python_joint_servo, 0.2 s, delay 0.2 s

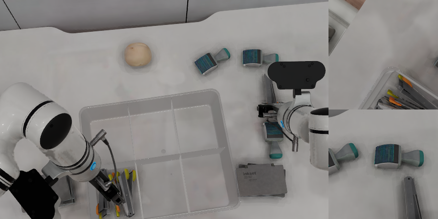R joints 66 89 -1 65 50 -32 -87, 452 -212 25, 45 -3 -89, -6 -100 0, 30. L joints -49 -95 119 74 -67 -89 -170, 303 150 95, -12 -13 -98, 77 61 -17, 54. Camera 162 54 939, 32 -3 -95, -10 -99 0
right.servo_j([1.148, 1.558, -0.020, 1.128, 0.868, -0.561, -1.517])
right.gripper.move(0.030)
left.servo_j([-0.847, -1.653, 2.076, 1.284, -1.165, -1.545, -2.971])
left.gripper.move(0.054)

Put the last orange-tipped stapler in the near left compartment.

right.servo_j([1.340, 1.466, -0.240, 1.120, 1.323, -0.381, -2.339])
right.gripper.move(0.012)
left.servo_j([-0.641, -1.456, 2.083, 1.503, -1.218, -1.346, -2.191])
left.gripper.move(0.055)
